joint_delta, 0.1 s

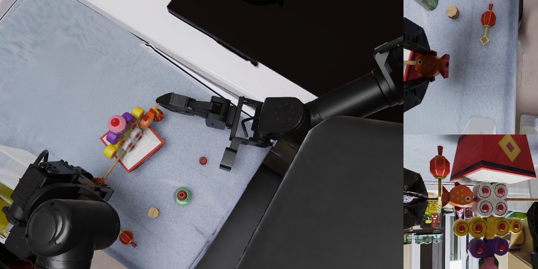R joints 4 -39 55 -94 53 28 -38, 406 -145 123, 95 33 -3, 3 1 100, 3. L joints -46 34 -68 -106 159 -63 74, 412 94 122, 0 -19 -98, 100 1 -1, 35. Camera 176 27 926, 12 -19 -97, -84 -55 0

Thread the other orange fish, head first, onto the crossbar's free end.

R500500500500500500500497 L496491496505498495501465
